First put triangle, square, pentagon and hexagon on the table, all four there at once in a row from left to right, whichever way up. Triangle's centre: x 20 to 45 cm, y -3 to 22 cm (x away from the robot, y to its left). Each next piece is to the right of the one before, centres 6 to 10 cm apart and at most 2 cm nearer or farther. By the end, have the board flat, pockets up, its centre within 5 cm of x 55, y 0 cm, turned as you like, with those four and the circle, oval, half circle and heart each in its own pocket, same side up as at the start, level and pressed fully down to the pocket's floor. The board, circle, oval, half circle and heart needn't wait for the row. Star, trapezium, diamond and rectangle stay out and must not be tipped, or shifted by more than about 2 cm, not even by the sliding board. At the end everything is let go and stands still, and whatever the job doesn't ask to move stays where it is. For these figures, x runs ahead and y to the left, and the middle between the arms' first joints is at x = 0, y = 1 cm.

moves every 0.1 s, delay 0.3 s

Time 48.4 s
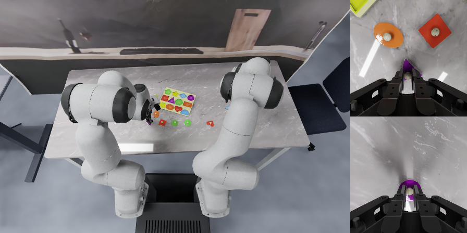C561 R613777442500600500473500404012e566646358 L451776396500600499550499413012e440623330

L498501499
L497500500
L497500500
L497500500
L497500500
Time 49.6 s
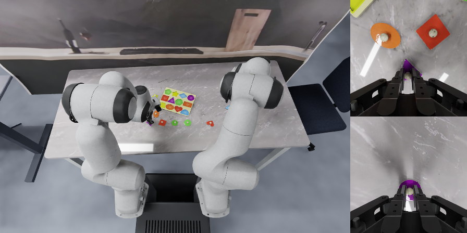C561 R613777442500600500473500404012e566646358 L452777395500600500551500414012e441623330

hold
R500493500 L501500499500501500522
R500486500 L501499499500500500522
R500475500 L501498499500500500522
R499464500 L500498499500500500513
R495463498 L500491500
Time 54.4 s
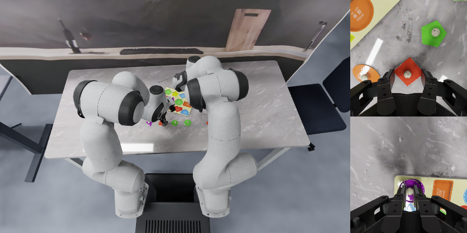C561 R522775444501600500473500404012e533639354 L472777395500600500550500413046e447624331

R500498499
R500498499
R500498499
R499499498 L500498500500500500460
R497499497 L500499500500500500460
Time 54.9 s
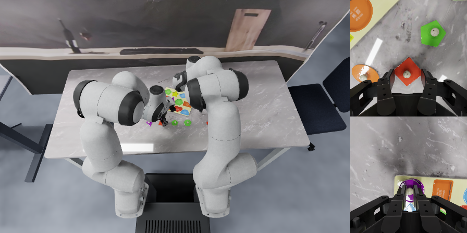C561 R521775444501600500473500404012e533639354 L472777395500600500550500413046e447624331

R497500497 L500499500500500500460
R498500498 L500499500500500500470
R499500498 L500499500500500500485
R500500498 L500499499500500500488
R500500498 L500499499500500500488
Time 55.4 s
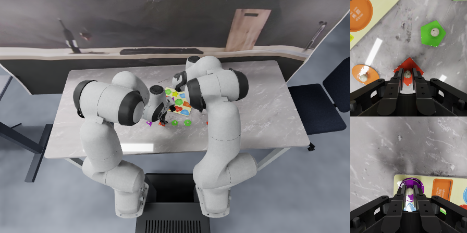C561 R521775444500600500473500404012e533639354 L472777395500600500550500413014e447624331

R500500498 L500499499500500500488
R500500498
R500500498
R500500498
R500500498
R500500498
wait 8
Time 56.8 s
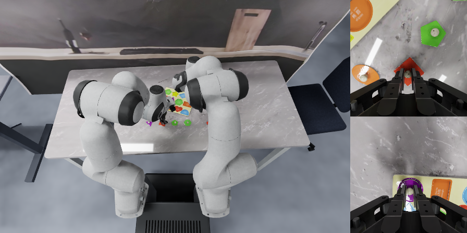C561 R521775443500600500473500404012e533638354 L472777395500600499550500413012e447624331

hold
R499501500
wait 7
R500504501
R500507501
R500508501
R500508502
R500507503
R500507503
R500506504
R500506504
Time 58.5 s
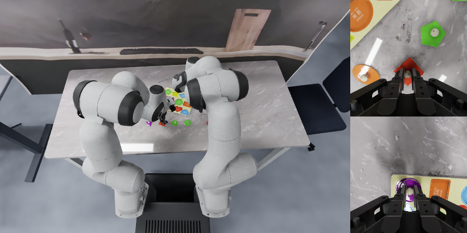C561 R521776442500600500473500404012e533639353 L472777395500600499550500413012e447624331

R500506504
R500506504
R500506504
R500506504
R500506503
R500506503
R500506503
R500506503
R500506503
R500506503
R500506503
R500506503
R500506502
R499502502
R499502500
R499502499
R500502498
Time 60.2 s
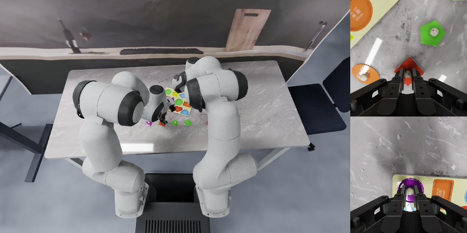C561 R521776444501600500473500404012e533639354 L472777395500600499550500413012e447624331

R500502498
R499502498
R500502498
R500502498
R500502498
R500502498
R500500498499500501522 L500493501
R499499498499500501522 L500486501
R499498498499500501522 L500475500
R499496499500500501513 L499467499
R499489499 L497468500
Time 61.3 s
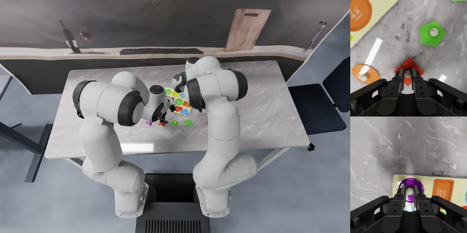C561 R521777444501600500473500404016e533639354 L472776395500600500550500413012e446624330

R499482498 L495474502
R499473498 L486484517
R499463498 L477494533
R502461495 L473500561
R505461491499499501500 L474504585
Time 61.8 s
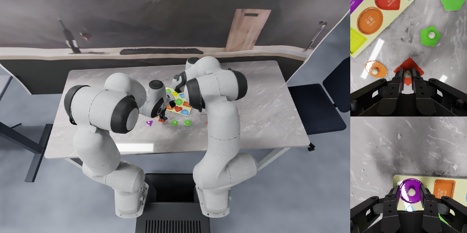C561 R521777444500600500472500404034e533639354 L472766397500600501550501414012e444621324

R521467480499495500500 L492510602497502500490
R537474471498490500500 L511518610496503500490
R564479452498482500500 L529526598496503499490
R585481438498476501500 L539531584496503499490
R596480427500471501505 L533533559496503499490
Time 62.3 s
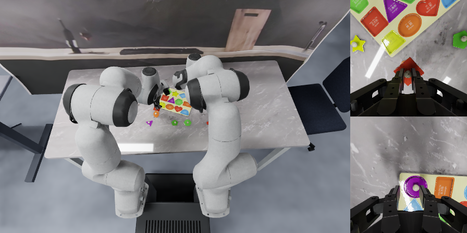C561 R524771445501600501475501403034e535636351 L464761421499600503552503414012e443625331

R598478420501468501505 L525530538496502499490
R587478416501467501507 L514526522496501499490
R575478416501466501500 L506522513497500499490
R559480418501465501505 L502518509497500499490
R549482421502465500500 L501516507
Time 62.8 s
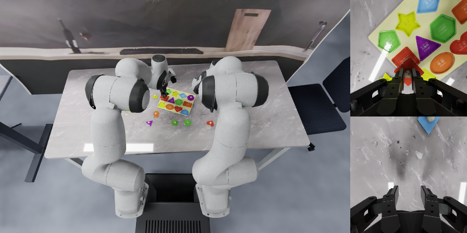C561 R560772426500600498507498400039e546630343 L474769441499600502549502413012e448636348

R536486426502466500500 L501514508
R527489430502467500500 L502514508
R515493441501473500500 L502513509
R507495452501478500500 L502512509
R500498468501484499500 L502512509
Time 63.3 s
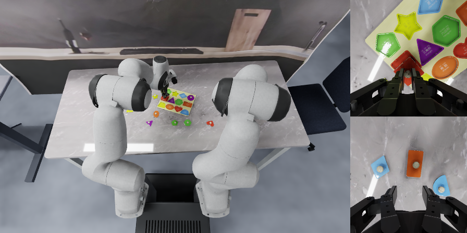C561 R582771403500600498542499409043e554624332 L474771441498600501549501413012e449638350

R496500479502489499500 L502511509
R495501487502492499500 L502511509
R496503490501494500500 L502511509
R496504492501495500500 L502511509
R497506493500496500500 L501510508
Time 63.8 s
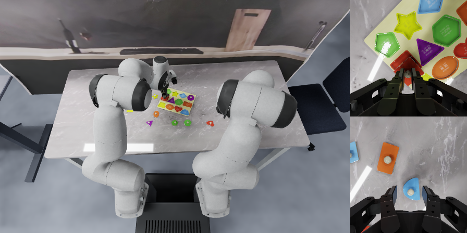C561 R586774391500600499559499420043e556622328 L474772441498600501549501413012e450639351

R496506494500496500500 L500508506
R496505494500497501500 L499504503
R496502496501497501500 L498500501
R496499497501497501500 L498498500
R496497497501497501500 L498497500
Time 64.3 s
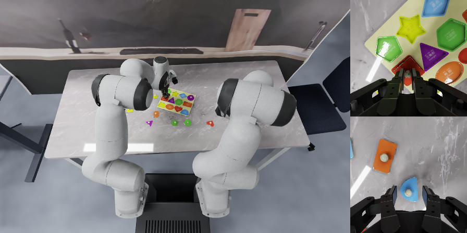C561 R586777390501600499561499420043e556623330 L475775443499600500550500413012e450641353

R495496497501497501500 L497497500
R495496497501497501500 L497497499
R495496497501497501500 L497497499
R495496497501497501500 L497498499
R495496497501497501500 L497498499
R496496497 L497498499
R497496496 L497498499
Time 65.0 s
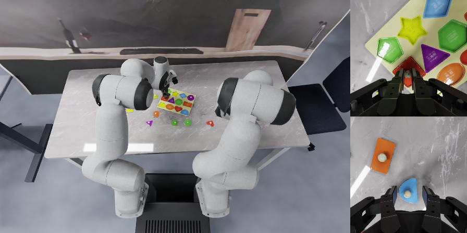C561 R586778390501600499561499421043e557623331 L475775444499600500550500413012e450641354

R498495497 L497498499
R498495497 L497498499
R498495498 L498498499
R498495498 L499498499
R498495498 L500498499
